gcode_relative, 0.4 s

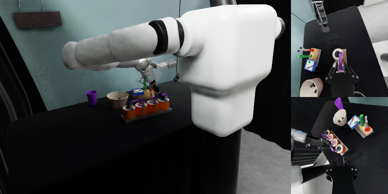R 440 -173 171, 0 70 -71, 66 -54 -53, 26. L 398 -28 117, 22 -52 -83, -96 3 -28, 27. Camera -438 532 525, 80 -46 -39, -50 -87 -1

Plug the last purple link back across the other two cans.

T1 G91 G1 X0.0 Y0.0 Z0.0 A0.0 B0.0 C0.0 S27.7
T2 G91 G1 X-12.4 Y26.8 Z55.6 A0.0 B0.0 C0.0 S28.1
